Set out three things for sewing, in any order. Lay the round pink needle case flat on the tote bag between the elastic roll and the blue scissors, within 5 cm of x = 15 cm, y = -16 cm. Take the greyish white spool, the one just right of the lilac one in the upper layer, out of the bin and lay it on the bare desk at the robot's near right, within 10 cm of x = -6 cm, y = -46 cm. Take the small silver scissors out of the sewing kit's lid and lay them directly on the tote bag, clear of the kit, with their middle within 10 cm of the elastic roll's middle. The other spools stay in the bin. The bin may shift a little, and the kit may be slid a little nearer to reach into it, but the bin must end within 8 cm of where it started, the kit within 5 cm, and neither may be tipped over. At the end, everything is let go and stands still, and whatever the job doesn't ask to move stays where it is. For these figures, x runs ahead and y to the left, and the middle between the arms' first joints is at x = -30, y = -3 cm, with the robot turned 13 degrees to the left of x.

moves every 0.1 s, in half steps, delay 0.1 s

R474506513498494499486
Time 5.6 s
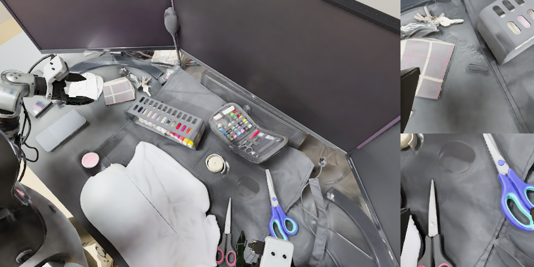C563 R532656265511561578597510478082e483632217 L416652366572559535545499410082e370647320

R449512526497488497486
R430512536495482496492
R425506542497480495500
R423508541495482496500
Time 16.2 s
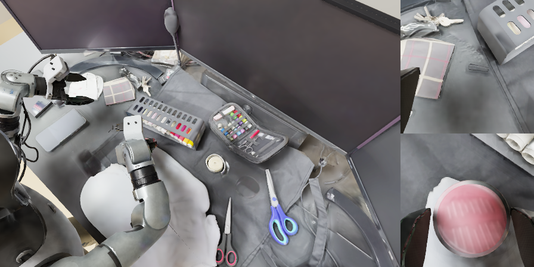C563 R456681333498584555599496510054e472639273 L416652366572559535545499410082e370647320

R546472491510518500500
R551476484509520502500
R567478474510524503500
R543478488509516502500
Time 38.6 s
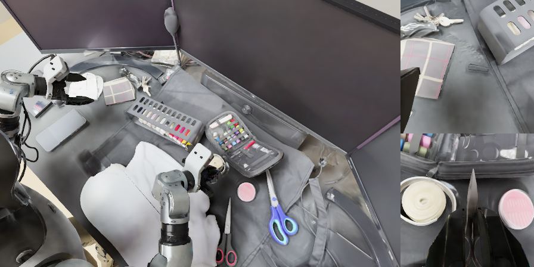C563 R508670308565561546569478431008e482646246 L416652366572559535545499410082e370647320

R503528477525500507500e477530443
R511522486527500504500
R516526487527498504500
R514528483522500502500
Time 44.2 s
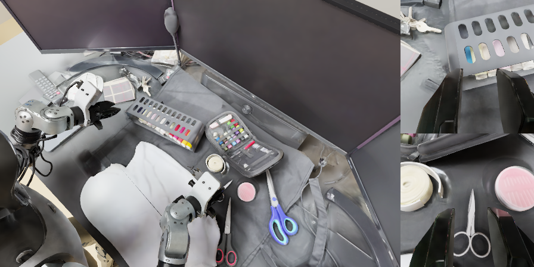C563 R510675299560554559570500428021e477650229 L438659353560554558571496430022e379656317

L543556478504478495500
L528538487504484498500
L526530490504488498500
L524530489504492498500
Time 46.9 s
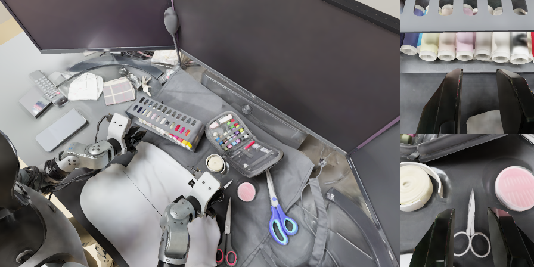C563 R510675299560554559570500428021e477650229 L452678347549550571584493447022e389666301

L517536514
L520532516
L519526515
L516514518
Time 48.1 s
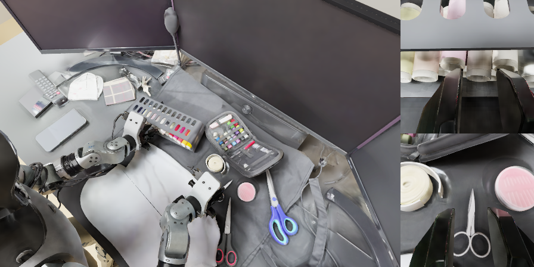C563 R510675299560554559570500428021e477650229 L459686354548550572585494447022e395666304

L507498511498500499494
L505496507498500499494
L503496505500500497489
L503496503498500499490
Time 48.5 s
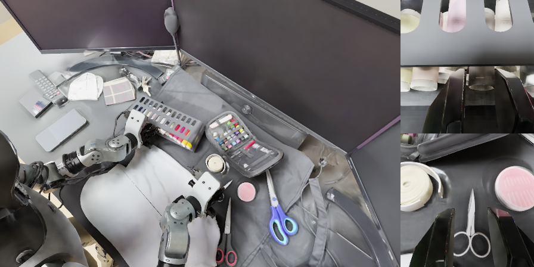C563 R510675299560554559570500428021e477650229 L460686355548551572585494447017e396665305

L503496503500500497491
L503498503498500499494
L502496504500500500494
L500498503500500500504
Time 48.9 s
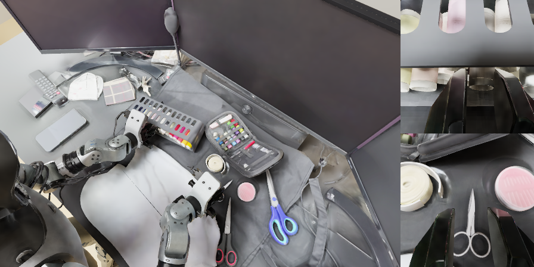C563 R510675299560554559570500428021e477650229 L460686355548551571585494447016e396665305

hold
hold
hold
R495494503505496507521 L495496493
R487488507509492515521 L490492487
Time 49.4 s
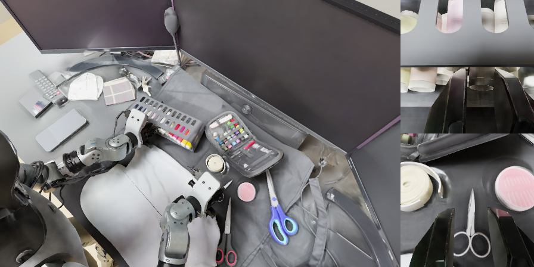C563 R510675299560554559570500428026e477650229 L460686355549551571584494447016e395665305

R480484512511486522511 L480492471
R477482512512484523500 L471494459
R474482513514484524500 L464494446
R476480514514486524500 L462494439
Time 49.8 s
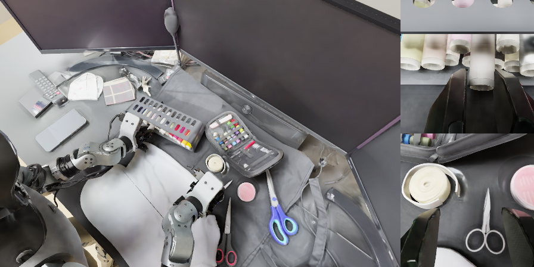C563 R508672301550556566574513434041e478648228 L456685351548551572585494448016e391666302

R474480513513484526500 L476480434500512490500
R476480511513484526500 L493464435501520483500
R477480512514486524500 L513448439501528473500
R478478515514486524500 L528442440499534469500
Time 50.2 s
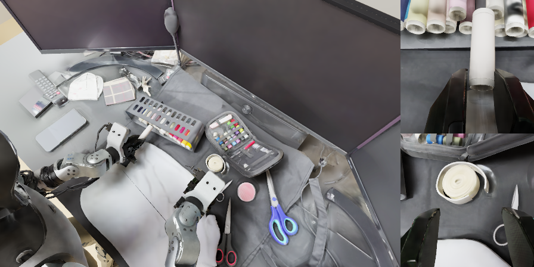C563 R503669303535557574576528442041e479646227 L451681341555548568581489442016e383667297

R478478515514486524500 L534442445498536468500
R479478514514484524500 L537446445498536468500
R477478512514484524500 L543456447498536468500
R479476514514486524500 L549462452497536469500
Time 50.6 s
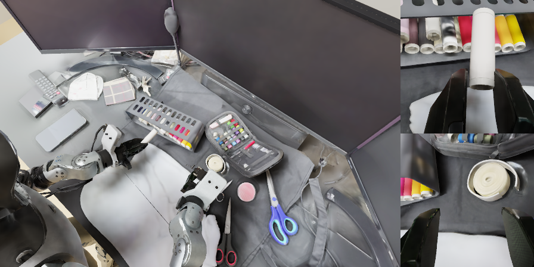C563 R499666305520555581576543452041e480645227 L457671332577534554563476426016e379666298

R479476514514486524500 L559472458498536470500
R477476512513486526500e500508516 L570482464498536470500e533508501
R480478512512486523500e498510519 L575494468497532472500e542510498
R483480509512488520500 L567500477498526478500
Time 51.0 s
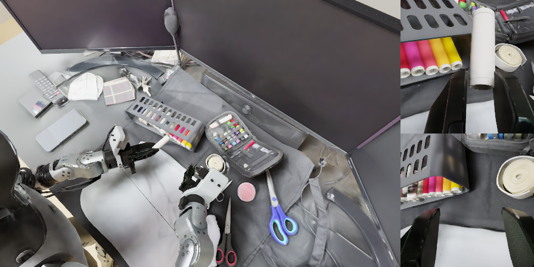C563 R495663307506550586573557462041e481645228 L469665325592518535539464415016e382666299

R487484507509490517500 L555506480501522483500
R489488507507492513500 L532508485500514490500
R489488507507494511500 L526506487499512492500
R491488505505494509500e495512516 L527502488499512492500
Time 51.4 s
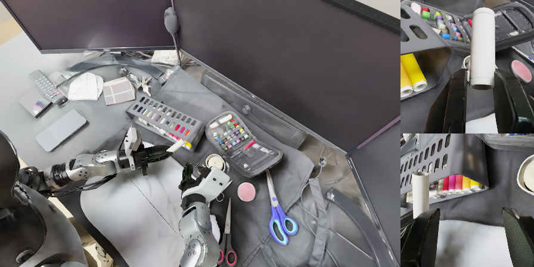C563 R493661308497547588570564468041e481646230 L478665323597508524525461411016e389667300

R489488507507494511500e495514519 L528502487499510492500
R493490505505496509500 L524504489501508493500
R499494502 L519504489499508494500
R496492505503496505500 L517502491499508494500
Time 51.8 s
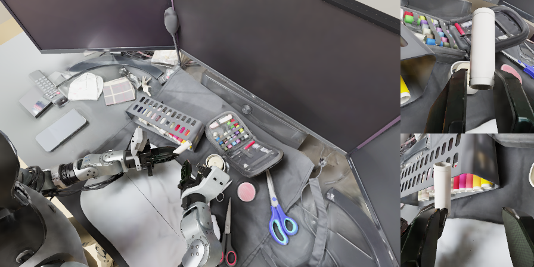C563 R492660309493544589567568471041e480647232 L482665322598503518518460410016e392667301

R492492507505496507500 L516502490499508494500
R491492505505494507500e495510519 L517500491499508494500
R492492507505496507500e494512521 L515500491499506494500
R497494503 L509502492
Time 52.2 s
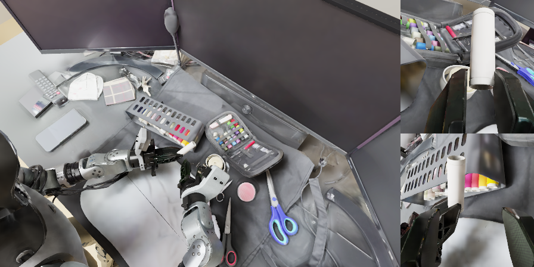C563 R490659309490542590566571474041e480648233 L485665321599500514513460409016e394666301

L503502493
R497498503 L502500494
R497496503 L502500494
R497496503 L502500494
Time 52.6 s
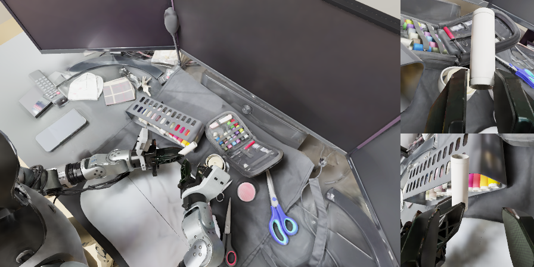C563 R491659309490542590565571474041e479649234 L486665321599499513512459409016e395666301

R497498503 L502500494
R497498503 L502500494
R496498502 L501500496
hold
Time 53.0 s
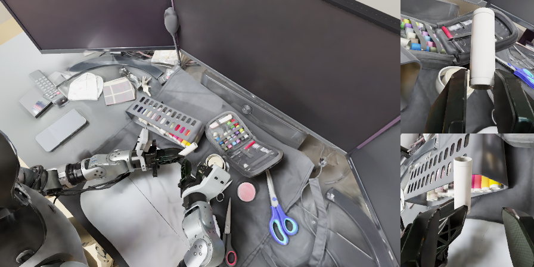C563 R491658310490541590565571475041e479649234 L486665320599499513511459409016e395666301

hold
hold
R496504517500500500494
R495510535501500498494
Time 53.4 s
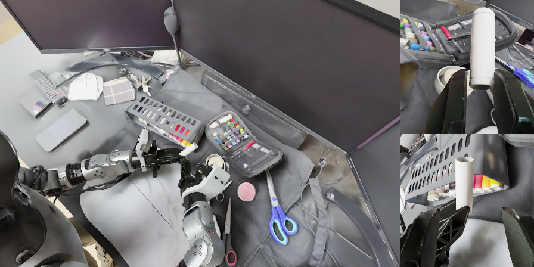C563 R490658310489541591565572475040e479649235 L486665320599499513511459409016e395666301

R502510530
R504516527
R503514525
R502512522e490510525
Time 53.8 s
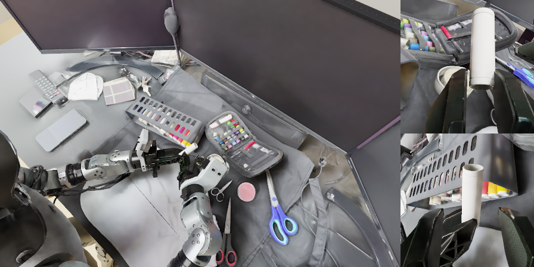C563 R489660315489540591565572476036e479650239 L486665320599499513511459409016e395666301

R503512518e491510521
R503510515
R506510515
R503508515498504499500
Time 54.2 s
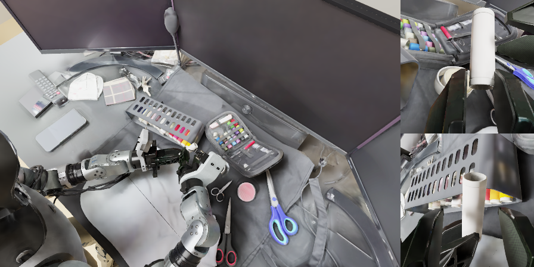C563 R489661319489540591565572476036e478651243 L486665320599498513511459409016e395666301

R503508515
R503508515
R504508514
R502504510500500497494
